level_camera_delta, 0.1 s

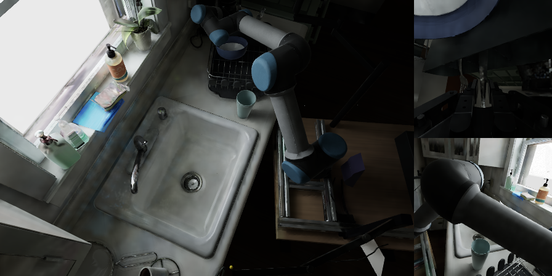R 148 942 1174, 65 52 55, -67 7 74, 16. Camera 1142, 0 89 45, 100 0 0

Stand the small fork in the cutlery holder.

R506521507492500506484
